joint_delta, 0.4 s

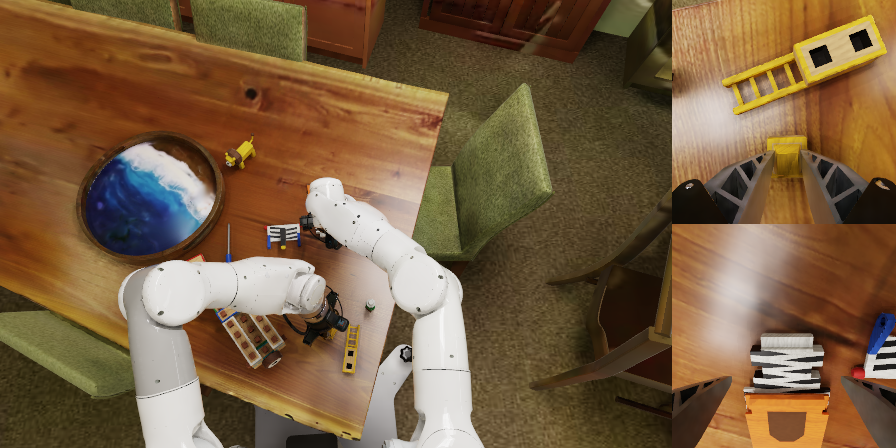R joints 3 -86 -33 -49 -21 -41 43, 599 -29 62, 25 2 -97, -8 100 0, 81. L joints -21 -80 51 -101 -60 14 -31, 311 -21 32, -13 -22 -97, -86 51 0, 19. Camera 55 -39 1285, 41 -1 -91, -4 -100 -1

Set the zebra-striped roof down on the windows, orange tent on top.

R500500500500500500500501 L422545480446449545477487
